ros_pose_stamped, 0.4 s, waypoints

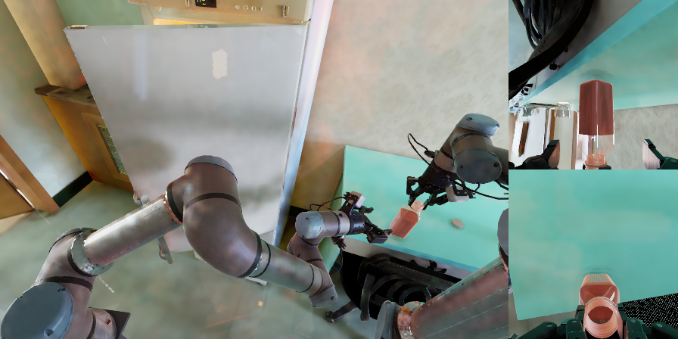R 458 -495 179, -1 0 -100, -37 -93 0, 35. L 414 -381 124, 36 -90 -26, 93 37 0, 87. Camera -112 18 773, 74 6 -67, 11 -99 3
right_pose: {position: {x: 0.4579, y: -0.4952, z: 0.1786}, orientation: {x: -0.982, y: 0.190, z: 0.003, w: 0.001}}
right_gripper: {position: 0.0353}
left_pose: {position: {x: 0.4144, y: -0.3815, z: 0.1244}, orientation: {x: 0.444, y: 0.658, z: -0.341, w: 0.504}}
left_gripper: {position: 0.0871}

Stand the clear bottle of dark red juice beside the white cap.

right_pose: {position: {x: 0.4438, y: -0.6581, z: 0.1866}, orientation: {x: -0.982, y: 0.190, z: 0.001, w: 0.001}}
right_gripper: {position: 0.0000}
left_pose: {position: {x: 0.4144, y: -0.3815, z: 0.1245}, orientation: {x: 0.443, y: 0.657, z: -0.341, w: 0.505}}
left_gripper: {position: 0.0873}
